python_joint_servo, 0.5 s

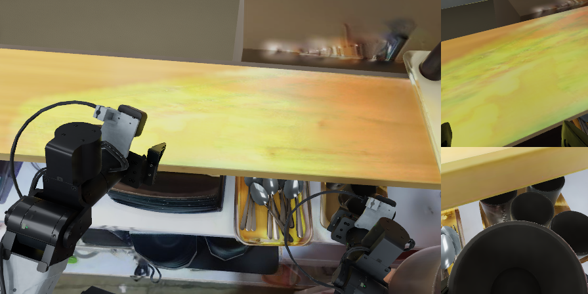R joints -30 40 35 -31 -9 -5, 240 -339 186, 77 -27 -58, -34 -94 -1, 70. L joints -14 62 86 -55 6 3, 293 140 381, 80 -31 -51, -35 -94 1, 83. Camera -3 5 942, 46 -2 -89, 5 -100 5
right.servo_j([-0.526, 0.700, 0.610, -0.535, -0.152, -0.092])
right.gripper.move(0.070)
left.servo_j([-0.245, 1.089, 1.501, -0.954, 0.099, 0.058])
left.gripper.move(0.083)

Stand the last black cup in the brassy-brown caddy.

right.servo_j([-0.516, 0.675, 0.530, -0.433, -0.141, -0.090])
right.gripper.move(0.064)
